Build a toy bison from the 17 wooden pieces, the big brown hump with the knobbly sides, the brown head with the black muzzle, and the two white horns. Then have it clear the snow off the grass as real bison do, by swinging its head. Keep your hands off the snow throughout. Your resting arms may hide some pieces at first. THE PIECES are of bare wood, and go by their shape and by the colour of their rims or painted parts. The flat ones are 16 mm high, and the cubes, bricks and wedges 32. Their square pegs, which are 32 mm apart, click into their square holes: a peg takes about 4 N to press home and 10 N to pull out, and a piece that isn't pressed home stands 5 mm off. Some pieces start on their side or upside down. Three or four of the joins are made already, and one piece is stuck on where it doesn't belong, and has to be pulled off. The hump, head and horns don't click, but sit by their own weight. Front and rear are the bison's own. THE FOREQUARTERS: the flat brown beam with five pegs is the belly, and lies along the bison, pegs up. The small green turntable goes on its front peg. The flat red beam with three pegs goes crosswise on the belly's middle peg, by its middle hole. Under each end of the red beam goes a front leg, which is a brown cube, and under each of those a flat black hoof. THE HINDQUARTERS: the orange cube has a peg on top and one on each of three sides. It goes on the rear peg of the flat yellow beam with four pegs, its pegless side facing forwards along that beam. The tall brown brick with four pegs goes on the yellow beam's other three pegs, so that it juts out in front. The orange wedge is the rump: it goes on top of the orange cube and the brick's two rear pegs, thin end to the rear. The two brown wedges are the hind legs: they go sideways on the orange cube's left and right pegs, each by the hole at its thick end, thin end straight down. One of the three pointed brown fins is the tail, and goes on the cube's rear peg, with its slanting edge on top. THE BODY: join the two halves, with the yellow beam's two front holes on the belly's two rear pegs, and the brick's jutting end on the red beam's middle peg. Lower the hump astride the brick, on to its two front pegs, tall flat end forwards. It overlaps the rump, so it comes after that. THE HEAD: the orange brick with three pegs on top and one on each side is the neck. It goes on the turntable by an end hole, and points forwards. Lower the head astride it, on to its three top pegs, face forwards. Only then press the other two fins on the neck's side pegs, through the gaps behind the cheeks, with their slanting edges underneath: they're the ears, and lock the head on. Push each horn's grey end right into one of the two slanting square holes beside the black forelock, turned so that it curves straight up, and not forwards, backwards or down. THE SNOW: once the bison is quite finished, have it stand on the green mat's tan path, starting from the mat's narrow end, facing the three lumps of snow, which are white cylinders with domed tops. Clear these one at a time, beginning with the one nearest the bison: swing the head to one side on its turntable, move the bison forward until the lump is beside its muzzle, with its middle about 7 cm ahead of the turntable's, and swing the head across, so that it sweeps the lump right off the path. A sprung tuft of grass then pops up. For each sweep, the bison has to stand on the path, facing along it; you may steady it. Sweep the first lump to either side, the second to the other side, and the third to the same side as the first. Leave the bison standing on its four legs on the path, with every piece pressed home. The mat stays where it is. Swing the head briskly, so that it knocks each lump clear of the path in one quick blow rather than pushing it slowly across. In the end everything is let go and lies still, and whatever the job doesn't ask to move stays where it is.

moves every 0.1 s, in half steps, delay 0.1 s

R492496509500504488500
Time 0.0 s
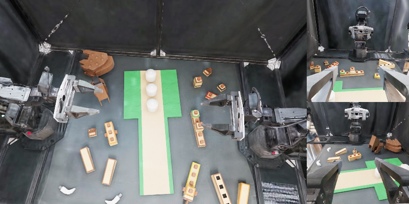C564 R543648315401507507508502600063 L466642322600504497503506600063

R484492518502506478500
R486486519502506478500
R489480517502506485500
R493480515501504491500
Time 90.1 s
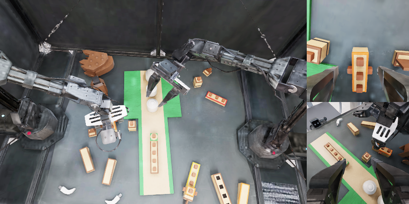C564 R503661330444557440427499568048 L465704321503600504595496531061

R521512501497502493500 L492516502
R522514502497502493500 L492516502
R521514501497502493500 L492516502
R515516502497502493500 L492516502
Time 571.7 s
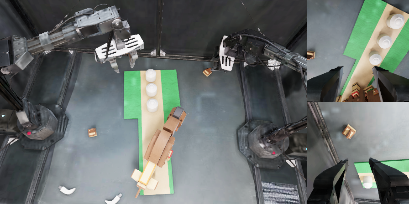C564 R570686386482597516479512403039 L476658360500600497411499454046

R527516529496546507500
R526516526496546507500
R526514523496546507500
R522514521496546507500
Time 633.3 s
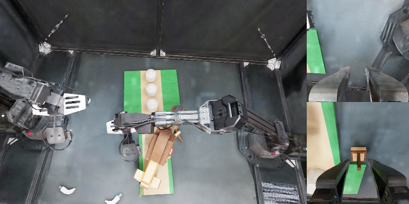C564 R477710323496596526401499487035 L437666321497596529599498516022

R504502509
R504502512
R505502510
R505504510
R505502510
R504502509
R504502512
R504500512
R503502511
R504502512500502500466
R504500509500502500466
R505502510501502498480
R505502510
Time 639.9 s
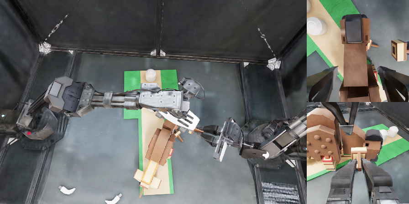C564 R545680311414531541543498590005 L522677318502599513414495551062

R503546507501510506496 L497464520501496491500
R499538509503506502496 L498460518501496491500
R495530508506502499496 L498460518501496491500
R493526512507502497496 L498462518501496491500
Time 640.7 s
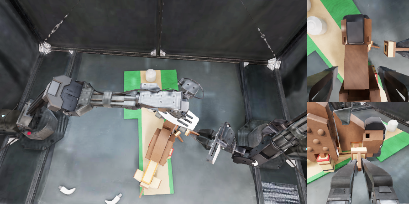C564 R543689312415527546549504587005 L522677318503599513413496550062

R495510508 L498466518501496494500
R499508509 L497464517501496494500
R502508508 L498464518501496491500
R502508508 L501466517501496491500
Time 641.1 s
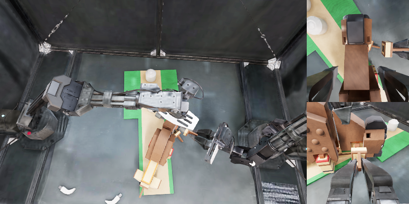C564 R542690312416527547549504587005 L521678318502599513413496550062

R500506507 L498464518501496491500
R502506508 L498464518501496494500
R502506508 L498462518501496494500
R502508508 L498462518503496492500
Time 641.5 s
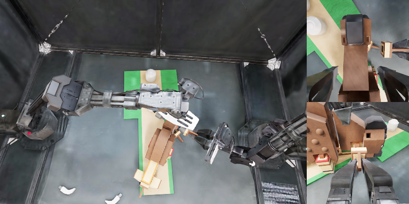C564 R542690312416527547549504587005 L521678318503599513413496550062

R502506508 L501468517501496491500
R500506507 L501470517500496493500
R502506508 L499466516501496494500
R502506508 L498466518501496494500
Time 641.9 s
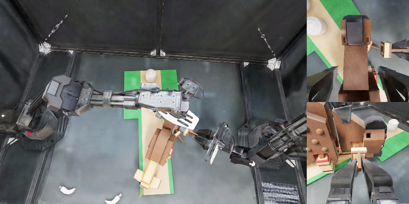C564 R542690312416527547549504587005 L522677318503599513413496549062

R502506508 L499468516503498492500
R502506508 L502470515501498491500
R502506508 L500468514500498493500
R503506507 L498468515501496494500
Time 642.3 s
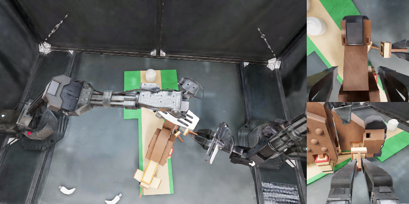C564 R542690313416527547549503587005 L522678318503599513413496549062

R502504504 L498466515501496494500
R502504501 L498466518501496494500
R502502501 L499466516501498491500
L502466515501498491500
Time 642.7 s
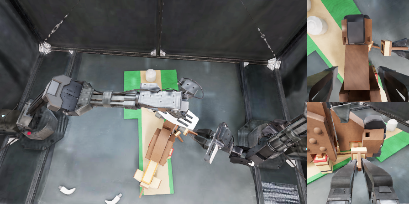C564 R542690313416527547550502587005 L521678318503599513413496549062

L501466517503496492500
L498464515501496494500
L499464516501496494500
L501466517501496491500
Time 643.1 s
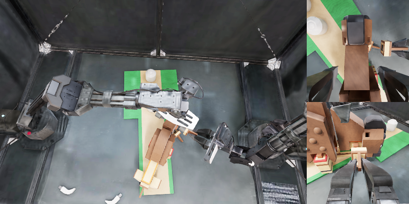C564 R542690313416527547550502587005 L521678319503599513413496549062

L501468517500498493500
L499470516501498494500
L498470515501496494500
L500470514501496494500
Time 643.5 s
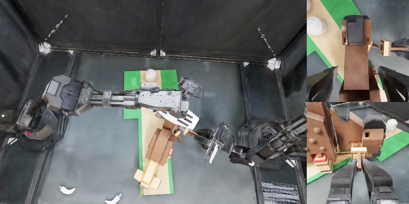C564 R542691313416527548550502587005 L521677319503599513413496549062

L500470514501498494500
L500468514500498493500
L500470514501498491500
L502470515503498492500
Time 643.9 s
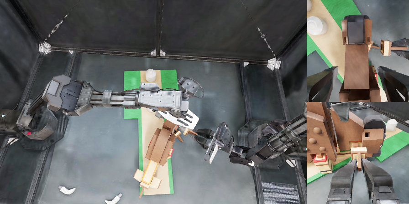C564 R542691313416527548550502587005 L521677318503599513413496549062

L499468516501498494500
L498466515501498494500
L500466514500496493500
L500468514500496493500
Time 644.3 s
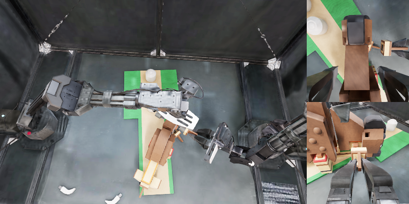C564 R542691313416527548550502587005 L521677319503599513413496549062

L500468514501498491500
L501468517503498492500
L499472516501496494500
L500476512501498494500
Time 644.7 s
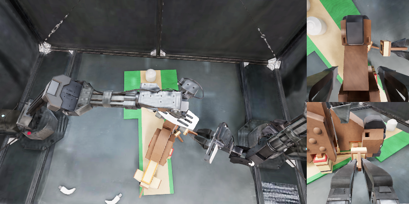C564 R542690313416527548550502587005 L522678318503599513413496549062

L499482509501498494500
L500486507501496494500
L499482506501496494500
L499476509501498494500
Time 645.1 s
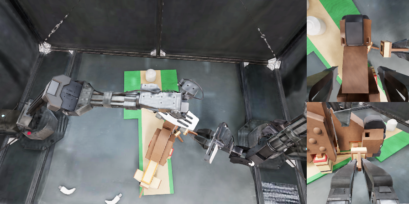C564 R542690313416527548550502587005 L522679318503599513413496549062

L497474508501498494500
L498472511501498494500
L498470511501498494500
L499468509501498494500
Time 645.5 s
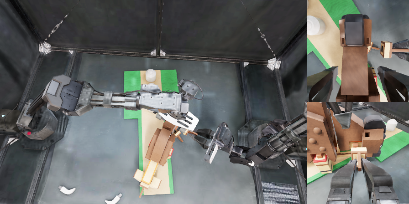C564 R542690313416527548550502587005 L522680318503599513413496549062

L499468509501498494500
L499470509501498494500
L499470509503498492500
L499470509501498491500
L499470509501500494500
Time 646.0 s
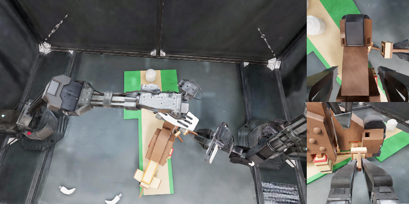C564 R542690313416527548550502587005 L522680319503599513413496548062

L499462509500500493500
L499462509500498493500
L502462508501498491500
L501462510501498491500
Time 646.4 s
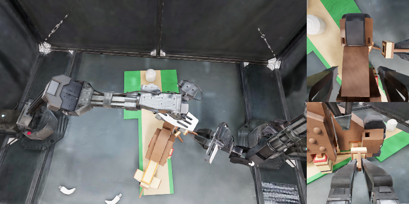C564 R542690313416527548550502587005 L522681318502599513413496548062

L501462510501498491500
L502468515502498489500
L502472520502498489500
L501474524502496489500
L501472524503496488500
L501472529503494488500
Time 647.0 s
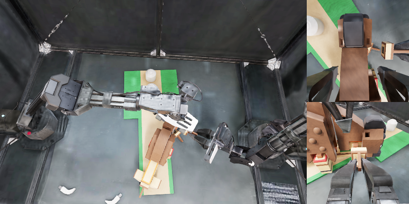C564 R542690313416527548550502587005 L522683319504599513413497549062

L501472532501494487500
L501472529502494489500
L500468526501496491483
L499466521501496494483
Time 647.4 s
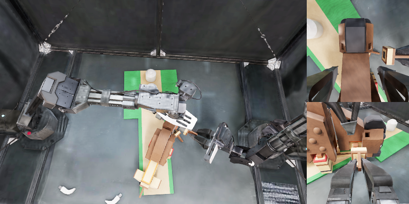C564 R542690313416527548550502587005 L523684320506599513412499548062

L498464518503496492491
L498462518503498492500
L501462517501498491500
L499462516500498493500
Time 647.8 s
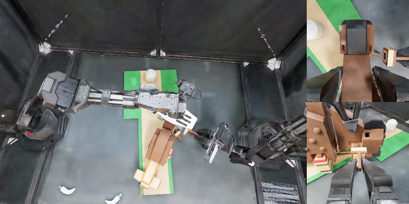C564 R542690313416527548550502587005 L523684321506599514412499547046

L498462515500498493460
L498464515503498492460
L499462516503498492462
L499462516503498492462
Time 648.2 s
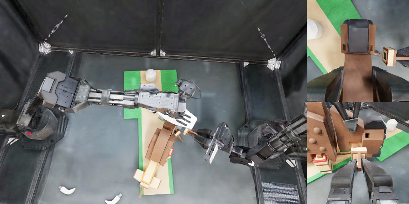C564 R542690313416527548550502587005 L522684321506599513412499547039

L499462516503498492462
L499462516501498491490
L499462516501498491490
L499462516501498494490
L499464516501498494490
L500464514500498493490
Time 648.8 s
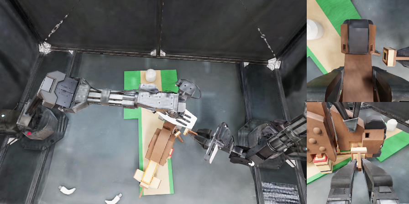C564 R542690313416527548550502587005 L522684321506599514412499547039

L502464515501498491490
L501464517503498492490
L501464517503498492490
L499466516503498492490
L499464516503498492490
L500464514501498494490
L500464514501498494490
L500464514501498491490
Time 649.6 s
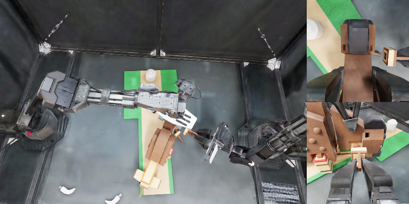C564 R542690313416527548550502587005 L522684321506599514412499547039

L502464515501498491490
L500466514501498491490
L499464516501498494490
L500464514501498494490
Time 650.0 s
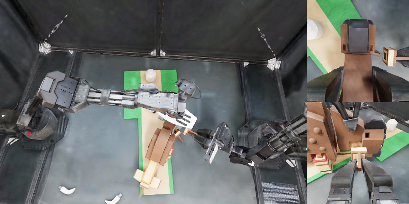C564 R542690313416527548550502587005 L522684321506599513412499547039

R492504502 L500464514500498493490
R486506503 L502466515501498491490
R483508504 L501464513501498491490
R482506503 L500464514503498492490
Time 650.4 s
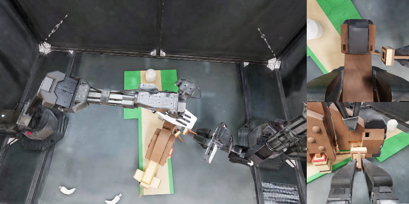C564 R541691314416527548550501587005 L522684321506599513412499547039

R477504500497500505496 L501466517501498494490
R477504500 L499464516501498494490
R481502500 L502464515503496492490
R485498498 L502464515501498491490
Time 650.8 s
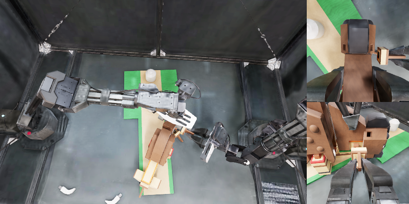C564 R539693314416527547549501587005 L522684321506599513412499547039

R489496498 L502464515501498491490
R491496499 L502464515503498492490
R492496497 L499464516501498494490
R492496497 L499464516501498494490
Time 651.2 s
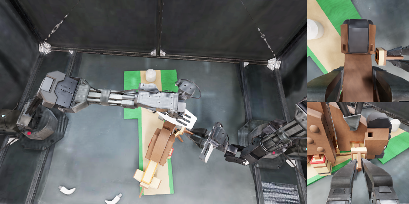C564 R538693314416526547549501587005 L522684321506599513412499547039

R493496500 L501464513501498491490
R491496499 L502464515501498491490
R492496497 L502466515503498492490
R492496497 L500466514501498494490
R492494497 L500464514501498494490
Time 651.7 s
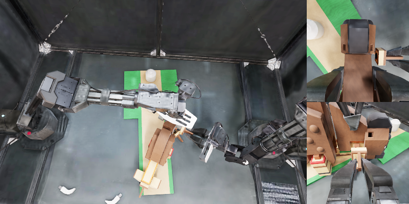C564 R538693314416526547549501587005 L522684321506599513412499547039

R492496497 L499466516503498492490
R492496497 L502466515501498491490
R492496497 L500468514501498494490
R492496497 L499464513501498494490
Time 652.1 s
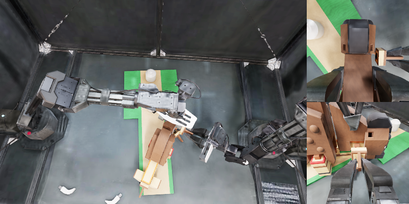C564 R538693314416526547549501587005 L522684321506599513412499547039

R492496497 L500464514501498491490
R492494497 L503464514501498491490
R494496499 L502464515503498492490
R492496497 L499464516501498494490
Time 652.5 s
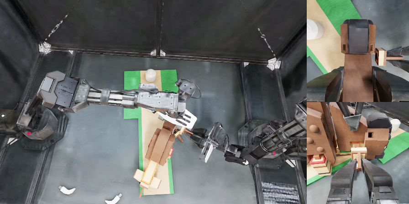C564 R538693314416526547549501587005 L522684321506599513412499547039

R492496497 L500464514501498494490
R492494497 L502464515501498491490
R492494497 L502466515501498491490
R492496497 L500466514501498494490
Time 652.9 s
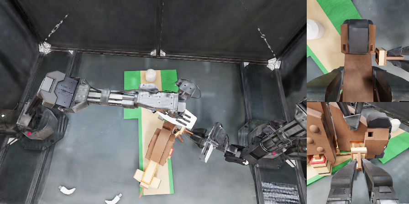C564 R538693314416526547549501587005 L522684321506599514412499547039

R492496497 L499464516503498492490
R492496497 L499466516503498492490
R492496497 L502466515501498491490
R492496497 L500464514501498494490
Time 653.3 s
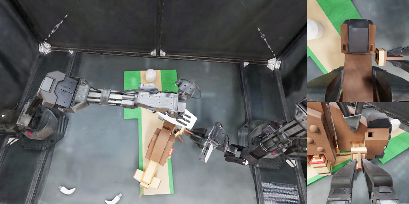C564 R538693314416526547549501587005 L522684321506599514412499547039

R496496500 L500462514501498494490
L500464514501498491490
L502466515501498491490
L500466514501498494490
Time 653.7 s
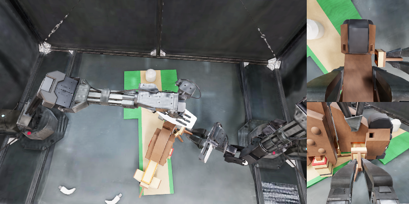C564 R538693314416526547549502587005 L522684321506599514412499547039

L500462514501498494490
L500464514501498491490
L502466515501498491490
L501464513501498491490
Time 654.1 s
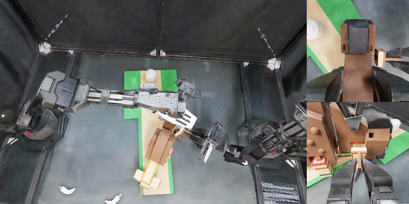C564 R538693314416526547549503587005 L522684321506599514412499547039

L501462513501498491490
L500464514501498494490
R496500502 L499464516501498494490
R491502504 L500464514501498491490
R488504504 L502464515501498491490
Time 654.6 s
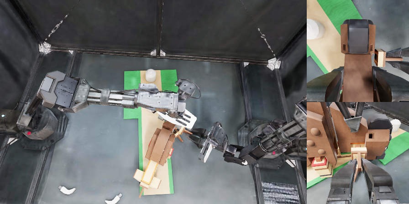C564 R537692314416526547550503587005 L522684321506599514412499547039

R489504503 L501464513501498491490
R494506501 L500462514501498494490
R497504498 L500464514501498494490
R493504500 L502464515501498491490
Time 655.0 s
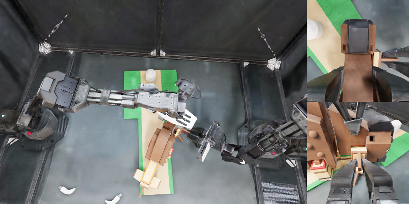C564 R536693315416525548550503587005 L522684321506599514412499547039

R488504504 L503466514501498491490
R491504506 L501466513501498494490
R494504501 L500468514501498494490
L503466511501498491490
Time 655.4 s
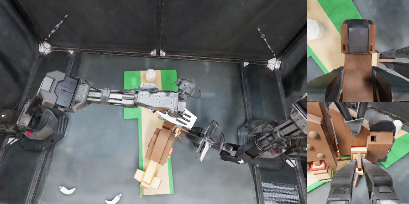C564 R534693315416525547550503587005 L522684322506599514412499547039

L504466512501498491490
L504466512501498491490
L504466512501498491490
L504466512501498491490
L504466512501498491490
L504466509501498491490
L504466512501498491490
L503466511501500491490
L504466512501498491490
L504466509501498491490
L504466509501500491490
L504464512501498491490
L504466512501498491490
L504466512501498491490
L505466510501500491490
L504464512501498491490
L505464510501498491490
R497498501 L504466509501498491490
R496500500500498500496 L504466509501500491490
L505466510501500491490
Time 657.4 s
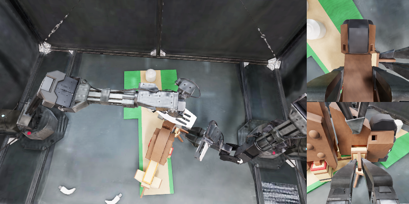C564 R534693316416526547550503587005 L522684322505599514412498547039

R497502501 L504464512501498491490
R500502500 L505464510502498489490
R500502500501500498496 L508464510502500489490
R502500501 L506466509501500491490
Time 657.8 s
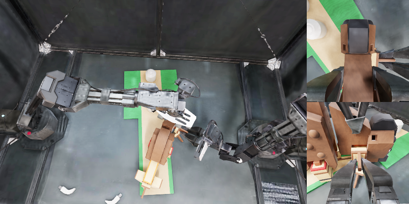C564 R534694316416526547549503587005 L521684322505599514412498547039

R502498504500502500496 L506466509501500491490
R503496502 L505466510502498489490
R503494502 L508466510502498489490
R502494501502500501496 L505466510501500491490
